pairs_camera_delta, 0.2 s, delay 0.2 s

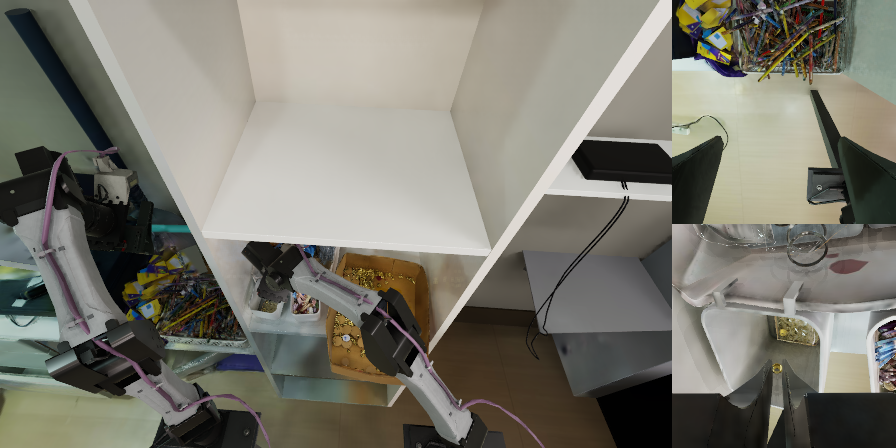R -182 196 867, -27 29 92, 91 39 15, 7. L -432 46 668, -1 17 99, 100 8 0, 87. Camera 899, 2 -64 -77

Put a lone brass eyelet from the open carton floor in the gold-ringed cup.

R: position x=-18 y=+1 z=+10 rotation rx=-3.2 ry=-1.8 rz=+5.2 grip=+15 | L: position x=+0 y=+0 z=+0 rotation rx=+0.1 ry=+0.0 rz=+0.0
